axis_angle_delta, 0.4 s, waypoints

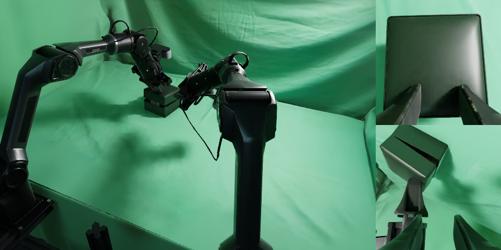R 441 52 159, 25 76 -60, -91 -3 -42, 27. L 521 183 98, 40 -8 -91, -18 -98 1, 34. Camera -304 -330 655, 72 35 -60, 44 -90 1

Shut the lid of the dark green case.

right position: 0.0 -0.1 0.0; rotation: -0.77 -0.24 -0.59 0.4; gripper: 2.9
left position: -0.7 0.3 -1.4; rotation: 0.38 -0.40 0.83 0.6; gripper: 3.4
